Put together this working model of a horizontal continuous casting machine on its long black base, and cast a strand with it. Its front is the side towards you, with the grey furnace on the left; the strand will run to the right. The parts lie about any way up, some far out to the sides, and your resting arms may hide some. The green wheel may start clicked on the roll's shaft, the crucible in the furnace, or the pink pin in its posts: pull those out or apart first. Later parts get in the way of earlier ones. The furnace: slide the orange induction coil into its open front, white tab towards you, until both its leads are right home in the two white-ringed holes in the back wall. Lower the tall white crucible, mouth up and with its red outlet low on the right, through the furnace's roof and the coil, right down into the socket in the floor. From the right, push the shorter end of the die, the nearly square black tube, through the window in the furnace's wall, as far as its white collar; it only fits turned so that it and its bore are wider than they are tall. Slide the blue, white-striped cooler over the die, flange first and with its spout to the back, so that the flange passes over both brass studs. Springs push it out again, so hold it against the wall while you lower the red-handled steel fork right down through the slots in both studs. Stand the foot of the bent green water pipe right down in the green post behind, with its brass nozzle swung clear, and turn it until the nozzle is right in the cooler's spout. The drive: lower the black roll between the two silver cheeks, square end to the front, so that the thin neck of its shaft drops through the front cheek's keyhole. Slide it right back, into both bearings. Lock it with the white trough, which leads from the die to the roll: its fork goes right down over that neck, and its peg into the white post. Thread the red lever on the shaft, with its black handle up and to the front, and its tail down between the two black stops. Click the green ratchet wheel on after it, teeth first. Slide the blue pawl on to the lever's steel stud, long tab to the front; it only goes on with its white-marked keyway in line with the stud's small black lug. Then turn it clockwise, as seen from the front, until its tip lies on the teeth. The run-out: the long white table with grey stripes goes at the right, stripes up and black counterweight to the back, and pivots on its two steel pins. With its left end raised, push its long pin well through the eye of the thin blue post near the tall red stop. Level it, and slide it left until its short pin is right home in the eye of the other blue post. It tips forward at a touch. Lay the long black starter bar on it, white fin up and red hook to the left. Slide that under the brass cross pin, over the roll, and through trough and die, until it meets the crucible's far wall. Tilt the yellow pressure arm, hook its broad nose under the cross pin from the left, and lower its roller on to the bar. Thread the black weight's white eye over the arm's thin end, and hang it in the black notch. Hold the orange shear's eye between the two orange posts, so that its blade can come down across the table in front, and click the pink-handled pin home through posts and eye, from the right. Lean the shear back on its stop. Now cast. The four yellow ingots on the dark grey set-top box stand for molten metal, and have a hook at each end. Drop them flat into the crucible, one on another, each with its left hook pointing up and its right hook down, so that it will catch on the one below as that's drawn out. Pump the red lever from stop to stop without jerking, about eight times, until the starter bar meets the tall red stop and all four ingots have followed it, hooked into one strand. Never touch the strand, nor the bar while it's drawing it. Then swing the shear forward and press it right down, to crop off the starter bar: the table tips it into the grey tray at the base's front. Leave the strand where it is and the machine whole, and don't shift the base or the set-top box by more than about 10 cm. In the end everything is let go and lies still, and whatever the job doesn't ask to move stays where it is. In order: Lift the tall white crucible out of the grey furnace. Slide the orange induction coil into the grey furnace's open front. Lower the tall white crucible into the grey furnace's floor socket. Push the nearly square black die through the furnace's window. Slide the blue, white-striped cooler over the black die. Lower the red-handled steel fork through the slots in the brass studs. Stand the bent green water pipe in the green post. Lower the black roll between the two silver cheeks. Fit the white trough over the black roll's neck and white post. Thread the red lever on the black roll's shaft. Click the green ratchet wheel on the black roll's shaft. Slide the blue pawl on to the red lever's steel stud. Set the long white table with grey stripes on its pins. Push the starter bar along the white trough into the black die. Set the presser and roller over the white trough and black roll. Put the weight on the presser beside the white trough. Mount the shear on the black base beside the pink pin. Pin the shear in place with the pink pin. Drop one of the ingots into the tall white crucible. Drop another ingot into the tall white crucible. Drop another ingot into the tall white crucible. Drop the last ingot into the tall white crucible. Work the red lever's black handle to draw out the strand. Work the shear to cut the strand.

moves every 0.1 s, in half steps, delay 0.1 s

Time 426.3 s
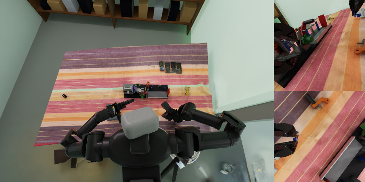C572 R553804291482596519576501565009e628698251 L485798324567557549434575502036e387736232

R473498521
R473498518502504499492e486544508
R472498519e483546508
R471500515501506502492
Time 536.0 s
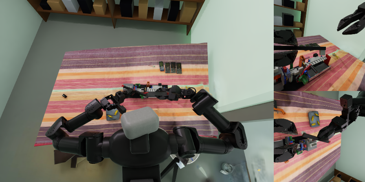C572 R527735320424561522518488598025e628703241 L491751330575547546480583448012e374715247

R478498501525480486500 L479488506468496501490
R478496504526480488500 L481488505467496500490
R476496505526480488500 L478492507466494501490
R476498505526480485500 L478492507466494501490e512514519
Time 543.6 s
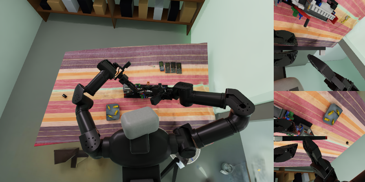C572 R504743328432568529472440575025e616656275 L497750329572543446500422437012e412706298

R492510503
R492510503
R491510502
R491508502
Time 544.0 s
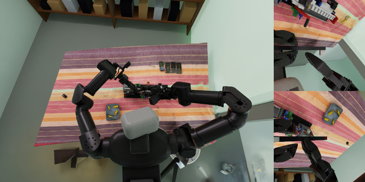C572 R503745329432568529472440575025e614655278 L497750329572543446500422437012e412706298

R493508500
R494506502
R494508502
R494508502
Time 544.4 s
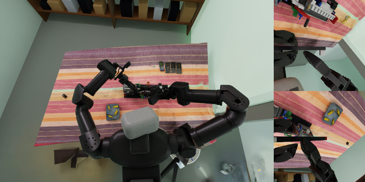C572 R501746329432568529471440575025e612655280 L497750329572543446500422437012e412706298

R493508500
R493506500
R494506502
R494508502
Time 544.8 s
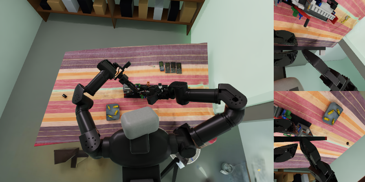C572 R500747330432568529471440575025e611655282 L497750329572543446500422437012e412706298

R493508500
R494506499500500500475
R497502500500500500475
R500500500500500500483
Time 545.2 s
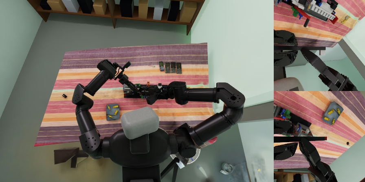C572 R499749330432568529472440575017e610655284 L497750329572543446500422437012e412706298

R500500500500498500485
R500500500500498500485
R500500500500500500485
hold
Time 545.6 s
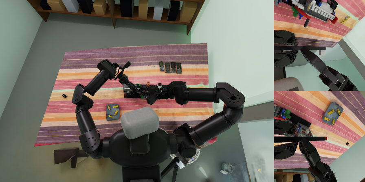C572 R499748330432568528471440574016e610655284 L497750329573543446500422437012e412706298

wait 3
L500500500500500500514
L500500500500500500511
L500500500500500500509
hold
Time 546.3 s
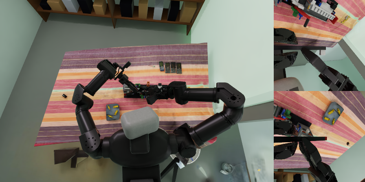C572 R499749330432568529471440575016e610655284 L497750329573543446500422437020e412706298

hold
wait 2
L492494506
L482490513
L477490520
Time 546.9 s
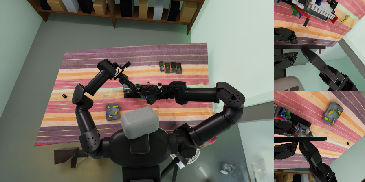C572 R499749330432568529471440575016e610655284 L496749329573542446499422437022e412705299

L479492519
L482494513
L482494513
L482494513
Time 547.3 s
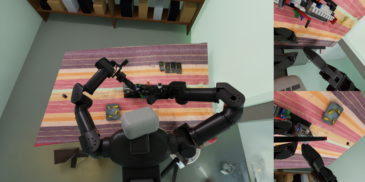C572 R499749330432568529471440575016e610655284 L493746332573542446499422437022e411703299

L484494512e494476505
L486494511e494476505
L484498512
L487496510
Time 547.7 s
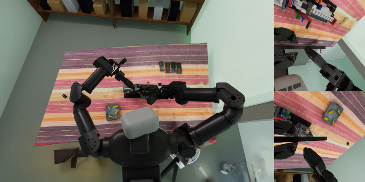C572 R499749330432568528471440575016e610655284 L490745334573543446499422437022e410700300

L489498508
L489498508
L489498508
L490498507e497480502
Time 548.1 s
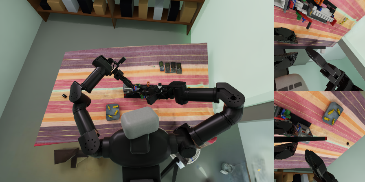C572 R499749330432568528471440575016e610655284 L488744335573543446499422437022e410698300

L490498507e497478502
L487500510
L490498507
L492496506
